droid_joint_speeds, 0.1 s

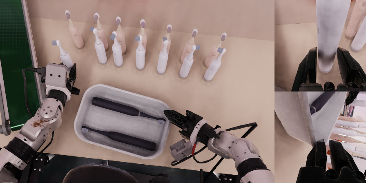R joints -38 -62 59 16 -50 -37 -24, 278 -84 76, 38 85 -37, 14 34 93, 6. L joints -15 45 -23 -3 -51 14 24, 364 201 72, 92 1 -39, 1 -100 -2, 24. Camera 71 -41 972, 27 5 -96, 18 -98 0

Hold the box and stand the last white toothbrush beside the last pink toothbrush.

[0.02, 0.00, -0.01, -0.05, 0.01, 0.03, 0.03, 0.90, 0.00, -0.01, -0.01, 0.02, 0.01, 0.00, -0.01, 1.00]
